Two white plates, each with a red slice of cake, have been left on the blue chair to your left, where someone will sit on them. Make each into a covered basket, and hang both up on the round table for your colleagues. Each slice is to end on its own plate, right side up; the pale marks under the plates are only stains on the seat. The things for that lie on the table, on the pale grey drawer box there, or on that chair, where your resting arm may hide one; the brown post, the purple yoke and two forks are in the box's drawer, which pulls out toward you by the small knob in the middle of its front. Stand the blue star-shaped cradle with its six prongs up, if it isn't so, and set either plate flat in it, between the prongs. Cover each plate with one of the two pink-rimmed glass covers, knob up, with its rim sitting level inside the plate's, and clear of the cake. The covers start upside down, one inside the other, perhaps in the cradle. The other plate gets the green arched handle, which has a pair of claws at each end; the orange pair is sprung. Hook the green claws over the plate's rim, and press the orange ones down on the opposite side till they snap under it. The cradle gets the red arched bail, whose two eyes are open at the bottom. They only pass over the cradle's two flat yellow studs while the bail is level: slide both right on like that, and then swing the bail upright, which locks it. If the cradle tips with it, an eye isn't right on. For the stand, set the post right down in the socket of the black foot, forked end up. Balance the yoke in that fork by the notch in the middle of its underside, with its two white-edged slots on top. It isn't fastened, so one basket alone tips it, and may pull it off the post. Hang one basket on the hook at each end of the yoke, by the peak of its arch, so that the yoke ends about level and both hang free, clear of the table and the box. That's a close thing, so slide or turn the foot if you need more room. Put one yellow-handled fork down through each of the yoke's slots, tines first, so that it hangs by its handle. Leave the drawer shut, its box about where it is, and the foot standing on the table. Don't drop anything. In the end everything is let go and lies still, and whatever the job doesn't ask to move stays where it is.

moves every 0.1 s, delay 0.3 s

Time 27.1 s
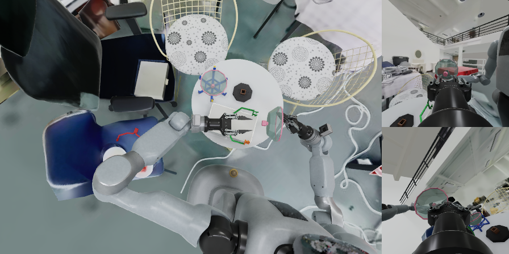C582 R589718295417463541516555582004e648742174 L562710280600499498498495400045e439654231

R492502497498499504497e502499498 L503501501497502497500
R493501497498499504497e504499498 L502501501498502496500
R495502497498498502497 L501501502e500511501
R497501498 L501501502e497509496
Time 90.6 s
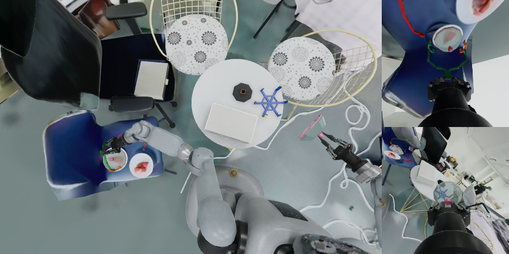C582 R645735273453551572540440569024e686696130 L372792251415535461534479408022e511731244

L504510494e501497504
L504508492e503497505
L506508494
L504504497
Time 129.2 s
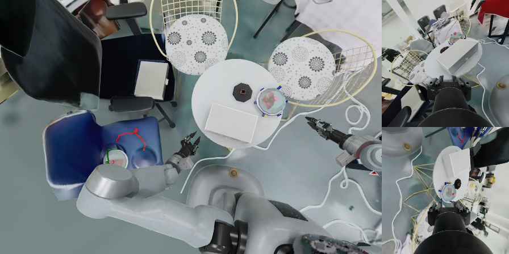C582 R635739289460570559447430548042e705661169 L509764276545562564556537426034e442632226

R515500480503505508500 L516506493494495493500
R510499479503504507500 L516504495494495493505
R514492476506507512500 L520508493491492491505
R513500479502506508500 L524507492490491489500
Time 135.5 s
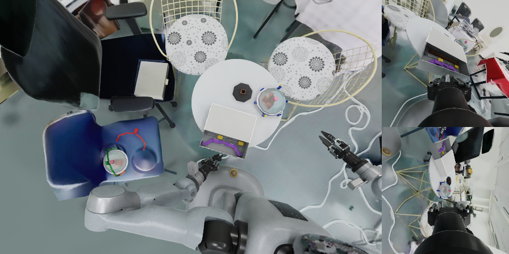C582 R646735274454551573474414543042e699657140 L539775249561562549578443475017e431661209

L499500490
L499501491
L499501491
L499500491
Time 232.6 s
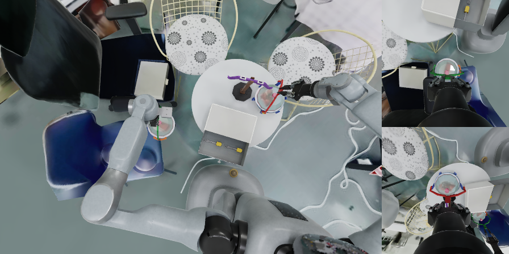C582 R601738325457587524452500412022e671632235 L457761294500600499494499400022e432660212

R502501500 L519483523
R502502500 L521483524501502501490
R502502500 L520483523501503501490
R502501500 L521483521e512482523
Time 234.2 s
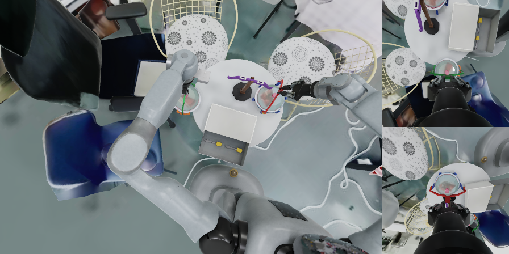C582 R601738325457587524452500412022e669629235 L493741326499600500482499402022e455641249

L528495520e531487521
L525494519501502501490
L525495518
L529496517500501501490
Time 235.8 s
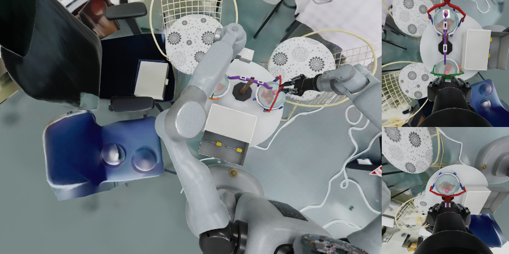C582 R601735328454587516469501405022e664629239 L531736345499600500475500403022e489635271

R499499502499498500490 L505497504
R498499501 L506498503
R499499502500498500490 L507498502
R499499501 L506498502
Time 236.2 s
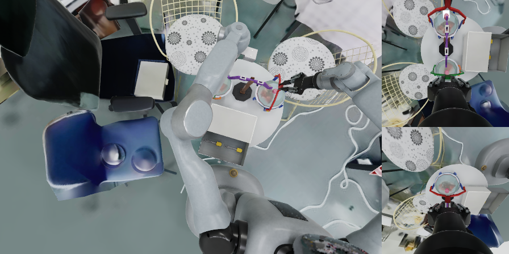C582 R601735329454587515472501404022e663629240 L534736345499600499475499403022e492633271

L504498501
L502499500e504495500
Le504495499
L500499502
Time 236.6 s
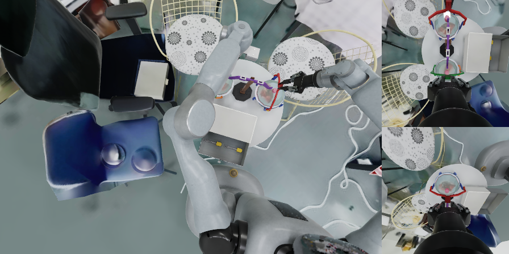C582 R600734329453587513474501403022e661630241 L536735346499600500475500403022e494633272

L501499501
L501498501
L501499501
L502499501
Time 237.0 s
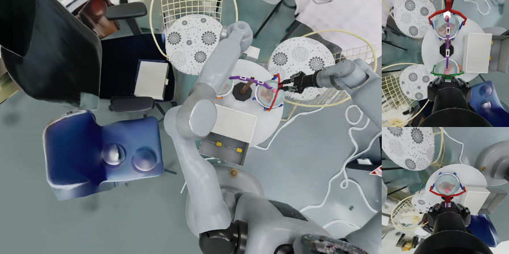C582 R600734329453587513475501403022e661630241 L536735346499600500475499403022e495632272

L502499501
L501499501
L501499501
L501499501
L501499501
L501499501
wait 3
R493500502 L509498498
R486500504499500499490 L517497496
R488500503 L515498496
R491499503 L511500497
R492500503 L510500497
R492500502 L509500497e508494500
R492501502e501508502 L508502497e509495500
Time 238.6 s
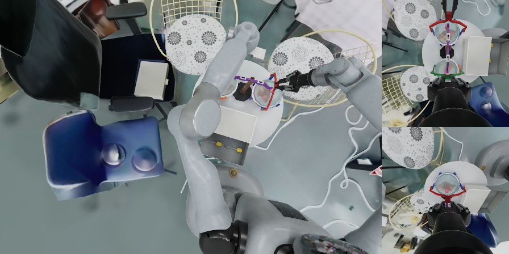C582 R596734330454588512475500403022e658630243 L541735345499600500475500403022e498631272

R493502503e502509503 L505504499
R494501502 L504504498
R499503502 L502505498
R501505502 L500506499
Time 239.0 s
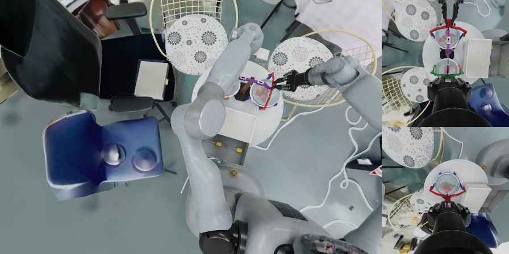C582 R592735331454588512475500403022e657632244 L545735344499600500475500403022e500630272

R500505501 L500507499
R500505501 L500507499
R500505501 L500507499
R500506500e504509501 L501507499
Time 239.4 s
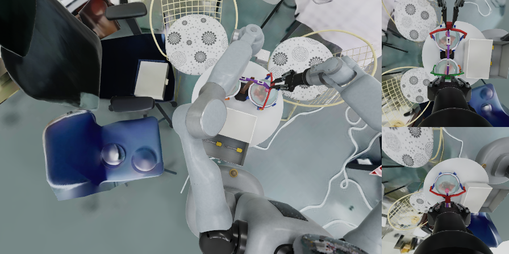C582 R591736331454588512475500403022e657634245 L545736344499600500475500403022e501631273

R501504500e505508500 L500505499
R502502500 L500503499
R502502500 L500502499e503498500
R502502500 L499502499
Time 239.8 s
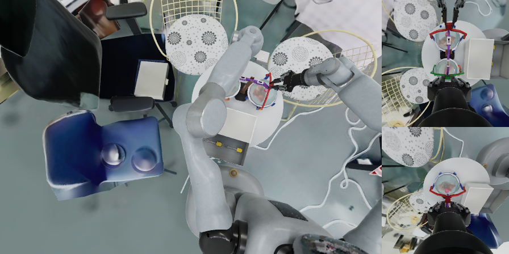C582 R591737331454588512475500403022e658635245 L546738344499600500475500403022e501632273

R501502499 L499502499
R501502499 L499502499
R501502499 L499502499
R501502499 L499502499
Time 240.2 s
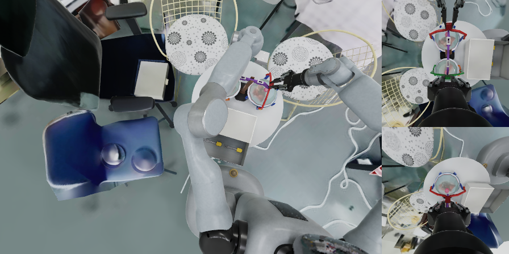C582 R591737332454588512475500403022e658636245 L546739344500600500475500403022e502631273

R501502499 L499502499
R501502499
R501501499
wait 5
R500501500500500500524 L499500500500501500524
R500500500500500500524 L499499501500500500524
R504491499500500500519 L500489501500500500520
R508481499500500500506 L500479501500500500507
R514465500 L501463501
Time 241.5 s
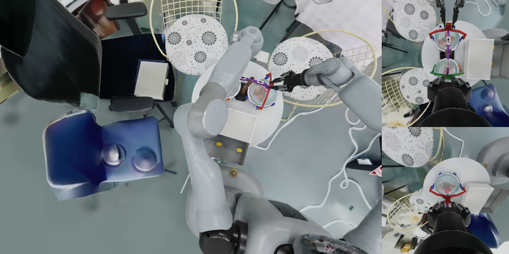C582 R591738331454588512475500403032e659636245 L546739344499600500474500403031e502631273

R516455499 L501454500501501500500
R515455500501501501500e514484484 L502470496502507501500
R512460500501503502500e513488485 L502492491502511502500
R509463499500503503500 L501504485501512502500
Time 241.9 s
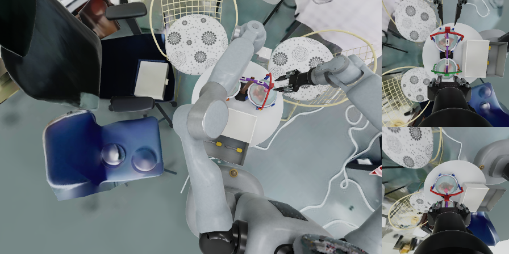C582 R594732330454588511475499403044e660633243 L545731344499600500474499403044e501628272

R504476501499508505500 L499504485502514502500e496484491
R500491504498515507500 L499506484503517503500e496483490
R499501502497516507500 L498509481503518504500
R496502502497515508500 L500510480502519503500
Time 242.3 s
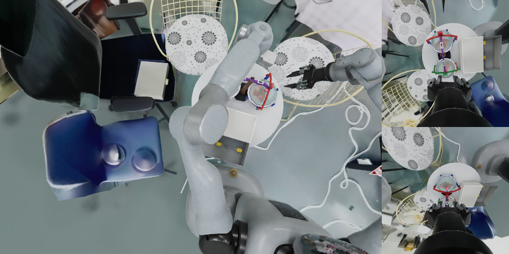C582 R600716329453587512472498404044e665627237 L546724341497600503462502408044e500622268

R496502502497516508500 L498511481502518503500
R497503502496516508500 L499511481502518503500
R496502502496515508500e506499494 L498511481502518503496
R496501503496516507500e504494494 L498511482502518503500
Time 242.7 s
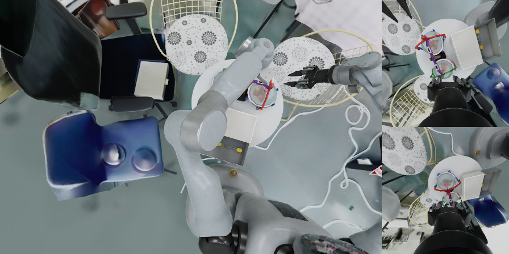C582 R601716331448582522448489415044e672629233 L545728335494599510436504423044e497616265

R500502503496516506500 L498512481502518503500
R499501502496516507500 L498512481502518503500
R499502502496516507500e503496495 L497511481502518502500
R496501501495515507500e499492497 L498511481502518502500
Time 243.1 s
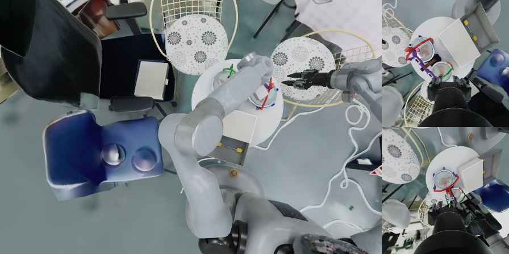C582 R600717332445578530431478432044e675630231 L545733328492598516418503443042e494613262

R499501502495515505500 L498511481502517503500
R499501503495516506500 L498511480501518503500
R499500503495516506500 L498510481501518503495
R498500503494516506500e498494499 L497510481501518503495
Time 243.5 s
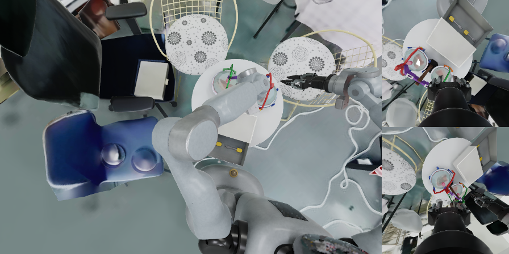C582 R600719333446576537419466452044e677630228 L544737321494597522405501467041e491611260

R498499503494516506500e497493500 L498510480501518502500
R500500503494515505500 L498510481501518502500
R499500502494515506500 L498509481500518503500
R499499502493516506500 L498509481500518503500
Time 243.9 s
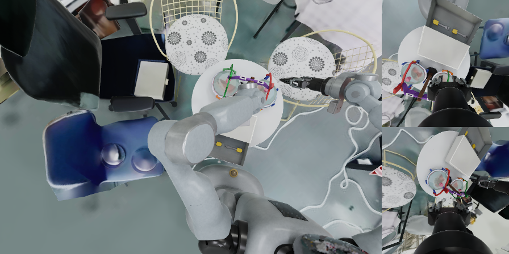C582 R600721333449575543414455477044e678630228 L543742314496597526400497494038e489610258

R499499502493515505500 L497508481500518503500
R499497503493515505500 L497509480500517503500
R498496502493515505500 L498508481500517502500
R498496503493515505500 L498508480499518502500
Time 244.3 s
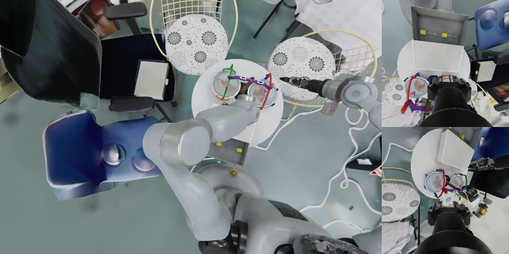C582 R601722333453575546415447500044e678630228 L543746308499596527402493518037e487610257

R498497502492515505500 L497507481499518503495
R499496502491515505500 L497507481499518503495
R500496503491515505500e499505504 L498507482499518503500
R500495504492515505500e500507504 L497507482499517503500
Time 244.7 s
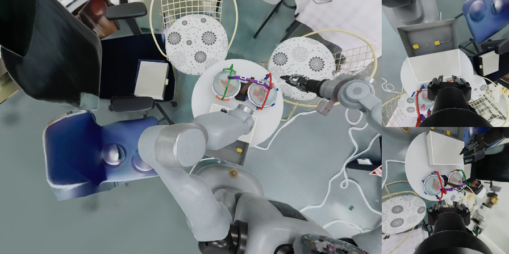C582 R601723333459578547423443529044e677629228 L542750299502596527413489547037e485610255

R499496502491515505500 L498506482499517502500
R500496502491515505500 L497506481498518502500
R499495502491514505500 L497506481498518503500
R501496501490514505500 L497506483498517503500
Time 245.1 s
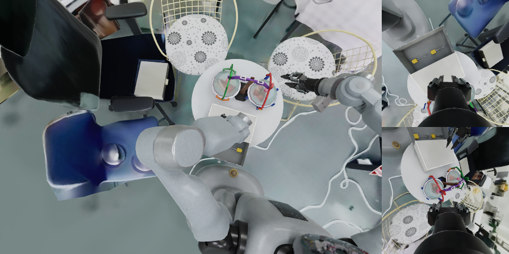C582 R601723333464582544437444553044e676631230 L541753291505597524429486569033e484610255

R501495502490514505500 L497506482498518502500
R500495502490514505500 L497505483498518502500
R500495502490515504500 L497505482497517503500e510493499
R500495501490514504500e497508506 L497505484498517503500e514491500
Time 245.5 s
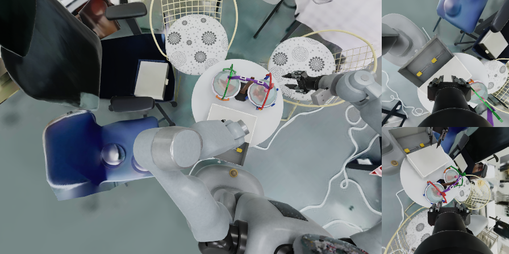C582 R601722332466586538454450573044e674631232 L540756283507598520451486586033e483610254

R499496502495508503500e500508504 L498503492499510501500
R499497502495507504500 L498503492498508501500
R501496501493509504500 L499503492499511501500
R501495503494509503500 L499503492499511501500
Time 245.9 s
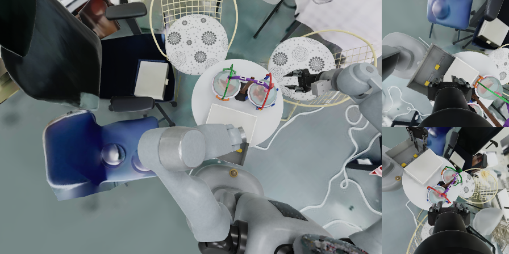C582 R601722331468589531472460587044e672632234 L538758276508599514474488596033e486608254

R499496502497505501500 L499502495499506501500e509497501
R499497501498504501500 L500503498500505501500e509497502
R498496501497505502500 L500503498500506501500
R499496501496505502500 L500504496499506501500
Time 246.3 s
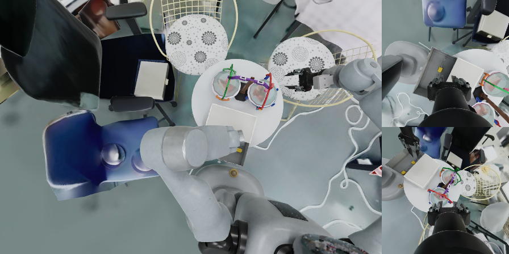C582 R602721330467591527483466593044e671634235 L537760272508599510488491599033e487607254

R499496502497505502500 L500504497499505501500
R499497502497505502500 L500503497499505500500
R499497501497504502500 L501503498499506500500
R499497501498503501500 L500502500500504500500
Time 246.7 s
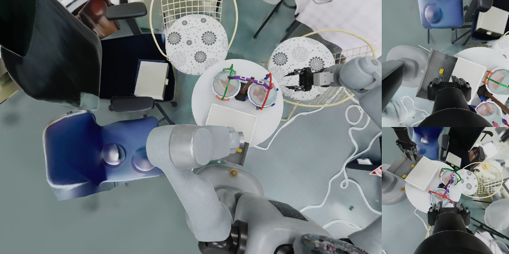C582 R602721330467591524490471595044e671634236 L537761270507599509496492600033e490607255

R499497502 L501501502
R498497502 L501500502
R499497502 L502500502
R499497501 L502499502
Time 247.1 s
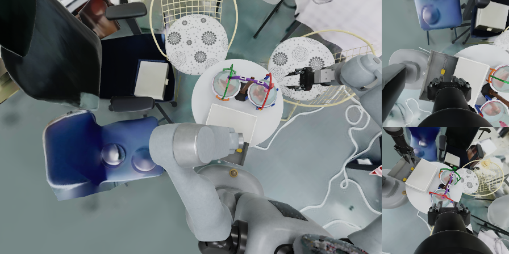C582 R602721330467592522495474597044e670634237 L537763268507600507502493600033e491607256

R498497501 L502499502
R499497501 L501500502
R499498501 L501500502
R499498501 L502499502
R499498501 L502499502
R499498501 L502499502
R499498501 L501500502
R499498501 L501500502
R499498501 L502499502
L502499502
L501500502
L501500502
L501499502
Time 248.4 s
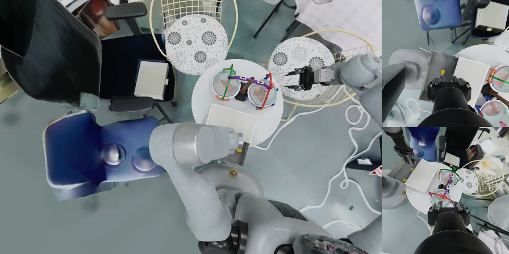C582 R601720330466592522495475597044e670634237 L537763268507600507502493600033e492607256

L501499502
L501500502
L501500502
L501499502
L501499502
L501500502
L501500502
L501499502
R500499499496505502500 L501506498499507501500
R501499498492509504500 L500511495497512502500
R501500499493508503500 L499511495498510502500
R502501499494507502500 L499508499499508501500
R500500498495505502500 L499508497498508501500
R501500499496504502500 L499507499499506501500
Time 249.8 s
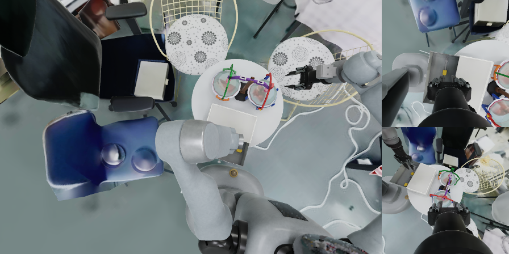C582 R601719330465592519504481598044e669635237 L536765266506600503513496599033e494608258

R500500499496504502500 L500506499499505501500
R500501499497504501500 L500505499499505500500
R500501499497504501500 L500505500500505500500
R500501499498502501500 L500503500500503501500
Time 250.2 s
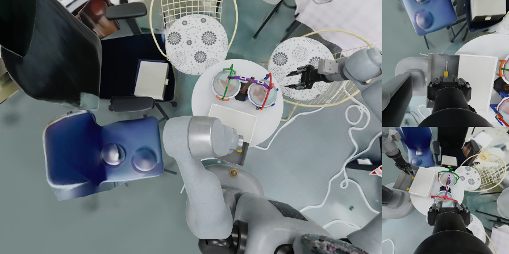C582 R602719329464592515512488599044e668635238 L536768265505600501523498597033e498610261

R500500498494506503500
R500499496489511505500 L501500503
R502500499493507503500 L501500502
R502501501e497497501
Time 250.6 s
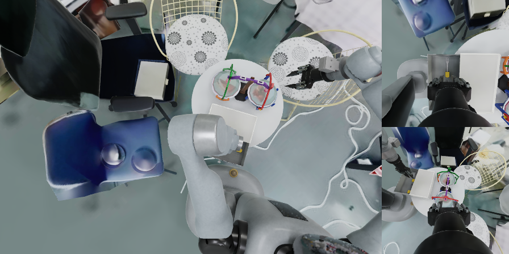C582 R601719329463592513518493598044e668636239 L536770264504600499529499596033e500611262

Re498496500
R501501501
R501501501
hold
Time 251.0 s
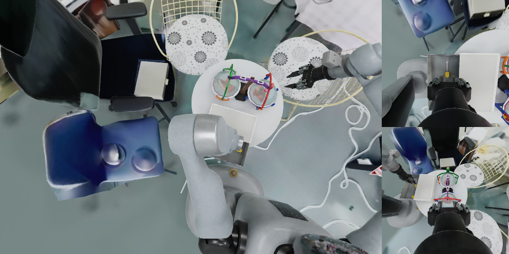C582 R601718328460591509526502597044e667636240 L536770264504600499529499596033e500611262

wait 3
L501513499
L503526499
L502525498
L502519501
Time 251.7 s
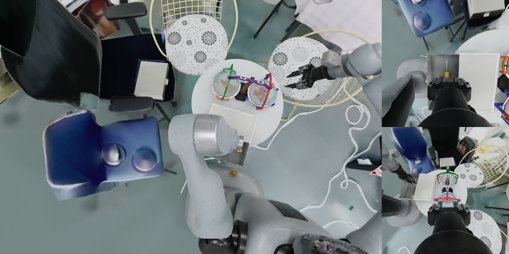C582 R601718328460591509525502597044e666636240 L536771264504600500529499596033e500612263

L501509501500500500467
L501502501500500500467
L501500502500500500478
L500500501500500500481
